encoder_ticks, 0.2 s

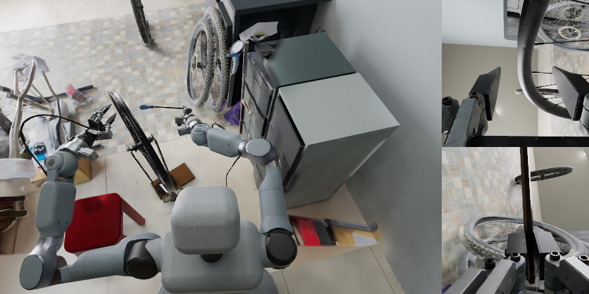R joints -152 -89 96 57 36 -27 11, 810 160 507, 89 36 -30, 33 -4 94, 8. L joints 87 -11 -73 -100 -5 -19 25, 580 418 764, 91 -41 -5, -8 -6 -100, 52. Camera -145 -39 1574, 54 0 -84, -3 -100 -2
314,1038,3139,2692,2458,1742,2174,8,3038,1926,1216,916,1996,1833,2332,52

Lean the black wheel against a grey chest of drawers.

301,1031,3134,2679,2453,1750,2181,0,3039,1925,1217,915,1997,1834,2331,52
